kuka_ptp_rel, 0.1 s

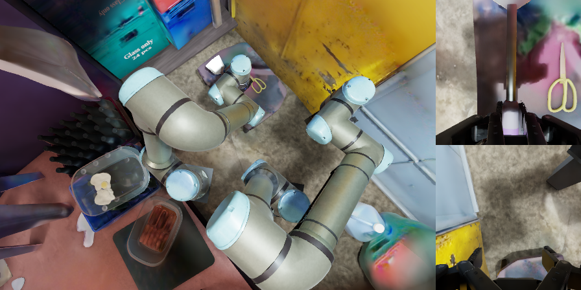R joints 58 -107 131 -115 -90 -69, 352 -269 462, 0 0 -100, -62 79 -1, 85. L joints 57 -66 125 -149 -90 -260, 468 63 268, 0 0 -100, 74 -67 0, 25. Camera 86 10 1391, 10 10 -99, 17 -98 -9

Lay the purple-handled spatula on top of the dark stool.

R: GRIP(85.8)
L: PTP_REL {A1 -0.09, A2 0.09, A3 -0.11, A4 0.02, A5 0.00, A6 -0.01}
L: GRIP(10.2)
